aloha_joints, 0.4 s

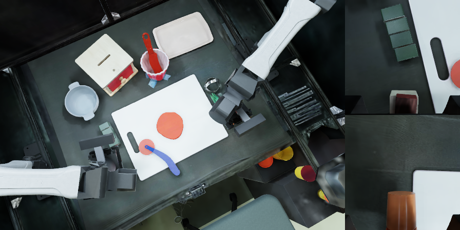R joints 18 88 54 -49 -16 -65, -120 -226 49, -31 -2 -95, -2 100 -1, 37. L joints -25 97 68 -68 -19 -106, -128 210 69, 34 -7 -94, -27 -96 -3, 32. Camera -194 26 852, 18 -10 -98, -47 -88 0
[-0.444, 1.694, 1.183, -1.184, -0.331, -1.852, 0.44, 0.318, 1.539, 0.945, -0.855, -0.287, -1.130, 0.50]

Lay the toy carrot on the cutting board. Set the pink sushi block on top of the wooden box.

[-0.443, 1.647, 1.173, -1.186, -0.330, -1.852, 0.00, 0.319, 1.513, 0.969, -0.874, -0.281, -1.104, 0.00]
